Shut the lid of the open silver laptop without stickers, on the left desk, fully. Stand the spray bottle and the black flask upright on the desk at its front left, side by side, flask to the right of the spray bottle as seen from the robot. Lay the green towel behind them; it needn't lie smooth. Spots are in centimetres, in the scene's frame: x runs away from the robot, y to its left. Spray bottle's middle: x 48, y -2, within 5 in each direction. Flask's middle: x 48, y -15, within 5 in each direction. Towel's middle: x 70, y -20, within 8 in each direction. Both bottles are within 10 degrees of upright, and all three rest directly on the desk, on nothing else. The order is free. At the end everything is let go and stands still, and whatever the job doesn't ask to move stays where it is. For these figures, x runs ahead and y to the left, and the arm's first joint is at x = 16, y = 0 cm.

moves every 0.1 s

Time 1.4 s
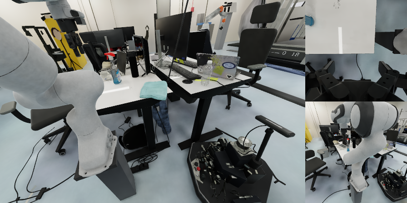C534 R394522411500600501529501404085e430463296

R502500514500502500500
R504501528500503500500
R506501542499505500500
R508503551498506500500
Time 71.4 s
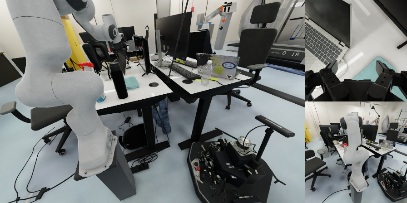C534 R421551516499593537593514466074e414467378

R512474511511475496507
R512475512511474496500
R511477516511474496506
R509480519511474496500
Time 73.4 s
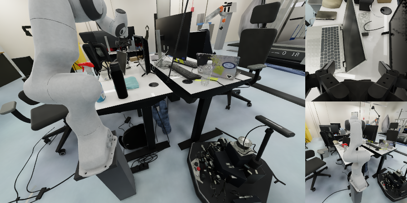C534 R425536536475579556591498542084e424473386

R502502511
R502502511
R503501510
R502499508
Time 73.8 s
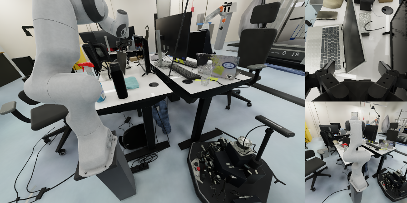C534 R425537538473579555590500543084e425474387

R501498506
R499497503
R498497500
R499498498
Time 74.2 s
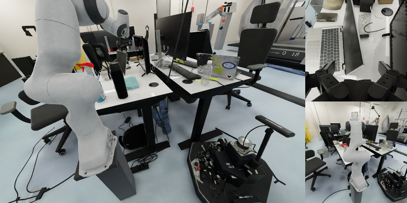C534 R425536539473579555590500544084e426476389

R499500498
R500500497
R500500497
R500500497
R500500497
R500500497
R500501497
R500500497
R500500497
R500500497
R500500497
R500500498
R500499498
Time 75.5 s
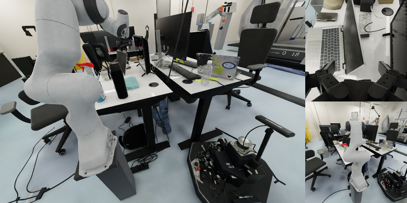C534 R425537539473579555590501544084e425476388

hold
hold
hold
hold
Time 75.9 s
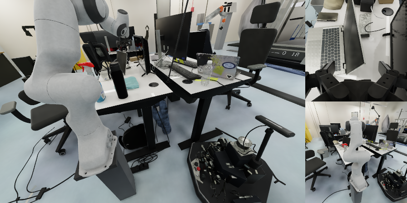C534 R425536538473579555590500544084e425475388

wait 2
R497511509
R493522517
R488533525501499500500
R485540534
R489532533
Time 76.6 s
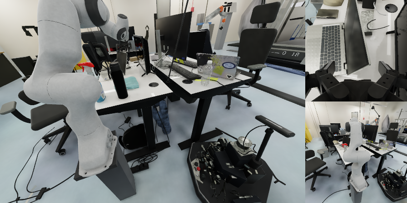C534 R422544541472580553589501545084e425478391

R487531536502499499500
R486530537503498499500
R479521526503499499500
R473513515
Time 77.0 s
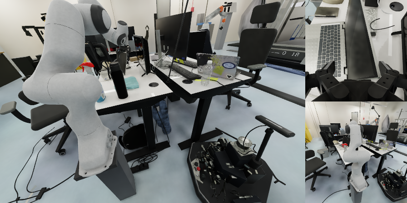C534 R417553546471580553589501546084e423484397

R466504501501499499500
R462498490
R464497486499500499500
R458496479498500498500
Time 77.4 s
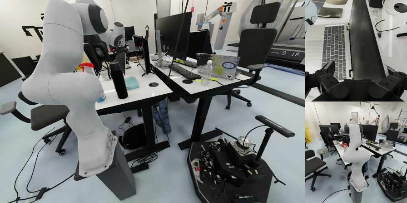C534 R410553544472580554589500546084e421483396

R453497474497500498500
R450500471496500497500
R446505469496499497500
R446510468495499497500
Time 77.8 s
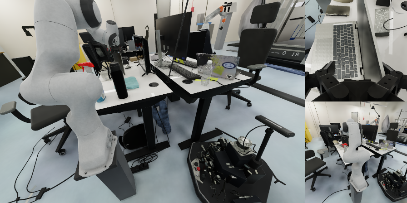C534 R399551537474582551589500546084e417478391

R448514469495500497500
R451519469494500497500
R454523470494500497500
R459525472495501497500
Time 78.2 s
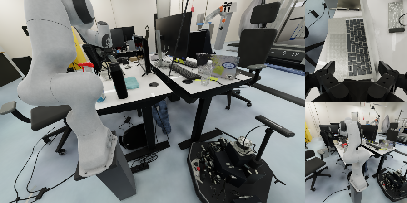C534 R385555529474585547588501547084e412474387

R462528473495501497500
R465530474495501496500
R468531475495501496500
R470534476495501496500
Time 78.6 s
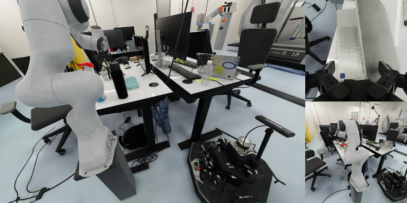C534 R374563521476588542588501547084e408474386

R472536478495501496500
R474536480496501496500
R476540484496501496500
R477544487496501496500
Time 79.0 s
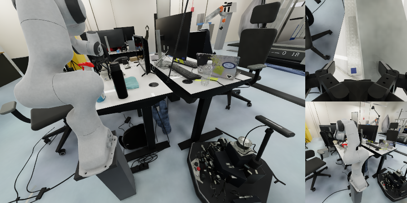C534 R366572514479590537588502547084e404474386

R479545491496501496500
R482545495496501496500
R486542498497501496500
R489537501498501496500
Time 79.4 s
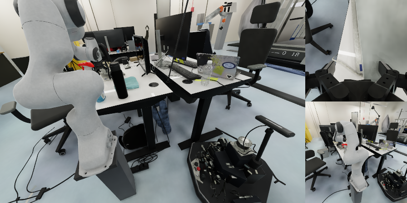C534 R361584509481593532588502547084e401477388

R492527504499501497500
R493523506
R494520508
R494519509500501498500
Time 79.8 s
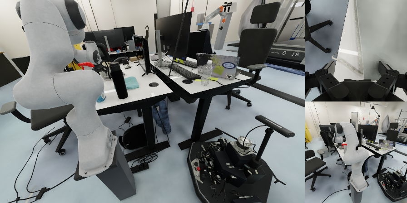C534 R360589508482594530589502547084e400479390

R494518508
R494516509
R494515510
R494515511
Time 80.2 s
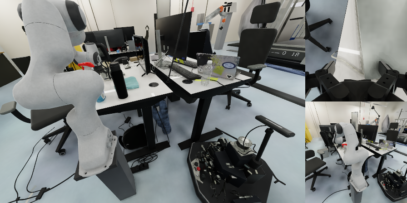C534 R360592507483594529589502546084e399480391

R494515511
R494515511
R494515510
R493514510
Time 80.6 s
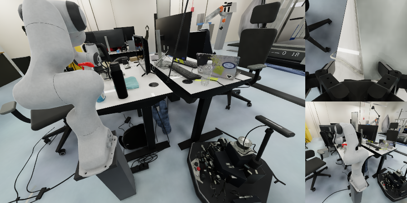C534 R360593508483594530589501546084e399481391

R493513509
R493513509
R493513509
R493513509
R493512509
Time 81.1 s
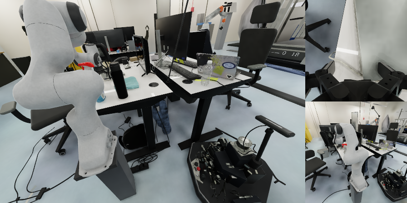C534 R361594508484594530589501546084e399482392

R492510507
R492507506
R493504504
R496500503
